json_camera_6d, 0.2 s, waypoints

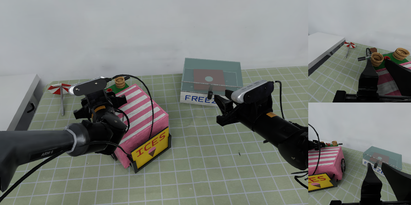R 191 -17 553, -44 -46 77, 88 -38 28, 33. L -171 -17 613, -33 -38 87, 93 -30 22, 41. Camera 606, -5 -66 -75
{"right": {"position": [0.191, -0.017, 0.553], "rotation": [-0.164, -0.804, -0.572, 0.882, -0.379, 0.280], "gripper": 0.033}, "left": {"position": [-0.171, -0.017, 0.613], "rotation": [-0.181, -0.875, -0.448, 0.928, -0.303, 0.218], "gripper": 0.041}}

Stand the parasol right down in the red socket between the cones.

{"right": {"position": [0.191, -0.016, 0.553], "rotation": [-0.165, -0.804, -0.572, 0.883, -0.379, 0.278], "gripper": 0.034}, "left": {"position": [-0.177, -0.021, 0.584], "rotation": [-0.184, -0.870, -0.457, 0.941, -0.290, 0.174], "gripper": 0.035}}
